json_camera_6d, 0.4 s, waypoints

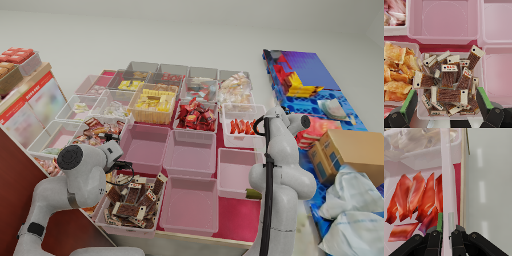R 489 -15 1330, -22 5 97, 95 22 20, 12. L -317 162 864, 1 25 97, 100 5 -3, 90. Camera 1191, 3 -68 -73
{"right": {"position": [0.489, -0.015, 1.330], "rotation": [0.201, -0.975, 0.093, 0.955, 0.216, 0.204], "gripper": 0.012}, "left": {"position": [-0.317, 0.162, 0.864], "rotation": [0.060, -0.967, 0.249, 0.998, 0.055, -0.028], "gripper": 0.090}}

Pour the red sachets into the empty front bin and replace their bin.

{"right": {"position": [0.488, -0.023, 1.259], "rotation": [0.209, -0.972, 0.108, 0.953, 0.227, 0.199], "gripper": 0.000}, "left": {"position": [-0.317, 0.162, 0.864], "rotation": [0.060, -0.967, 0.249, 0.998, 0.055, -0.028], "gripper": 0.090}}
